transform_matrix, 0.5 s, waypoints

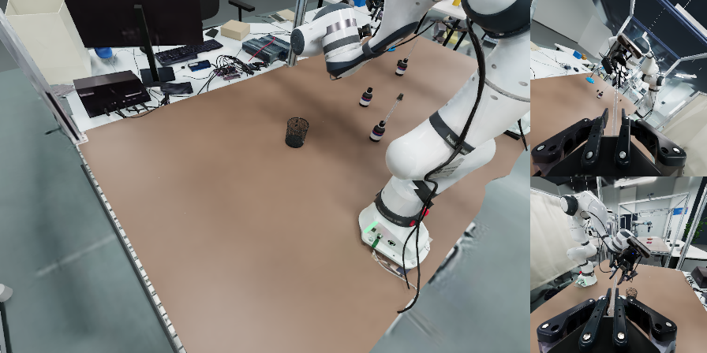R 497 124 433, -35 87 -34, 93 37 -1, 10. L 462 219 398, -1 -99 -13, -79 -7 61, 29. Camera -57 1143 755, 46 -46 -76, -63 -77 8
right matrix: -0.122 0.930 -0.346 0.497 0.323 0.367 0.873 0.124 0.939 -0.005 -0.345 0.433; gripper: 0.010
left matrix: 0.614 -0.789 -0.007 0.462 -0.104 -0.071 -0.992 0.219 0.782 0.610 -0.126 0.398; gripper: 0.029

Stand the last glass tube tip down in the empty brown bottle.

right matrix: -0.123 0.931 -0.344 0.507 0.326 0.365 0.872 0.092 0.937 -0.005 -0.348 0.440; gripper: 0.000
left matrix: 0.613 -0.790 -0.009 0.450 -0.106 -0.071 -0.992 0.246 0.783 0.609 -0.127 0.388; gripper: 0.028
